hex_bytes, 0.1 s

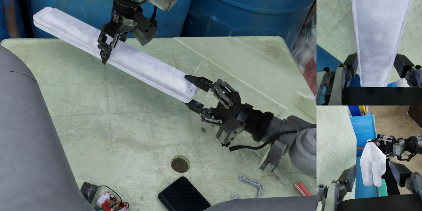R 141 581 518, -87 1 49, 0 -100 1, 67. L -29 592 616, -15 98 9, -49 0 -87, 59. Camera 700, 11 78 62, 99 -14 0

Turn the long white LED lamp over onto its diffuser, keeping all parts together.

7FE7FB83A8008008003DB8167FA80480480D7FCC91
